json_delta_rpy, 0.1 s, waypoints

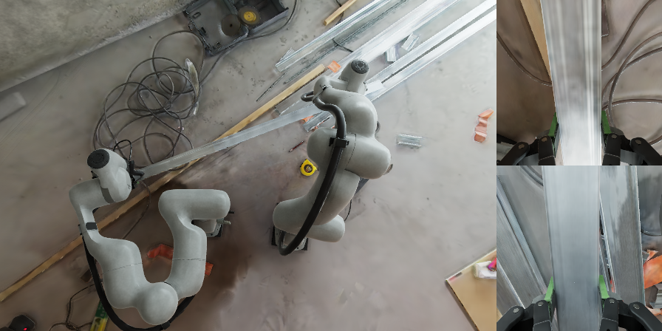R 592 -326 85, 1 -2 -100, -85 -52 1, 49. L 70 536 169, -8 9 -99, 86 51 -2, 49. Camera 21 14 1303, 16 2 -99, 15 -99 0

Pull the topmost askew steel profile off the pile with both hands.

{"right": {"position": {"x": -28.7, "y": 43.4, "z": 12.6}, "rotation": {"roll": -1.8, "pitch": -1.2, "yaw": -1.7}, "grip": 0.32}, "left": {"position": {"x": -44.9, "y": 40.5, "z": -16.9}, "rotation": {"roll": 1.0, "pitch": -1.1, "yaw": -0.8}, "grip": 0.32}}
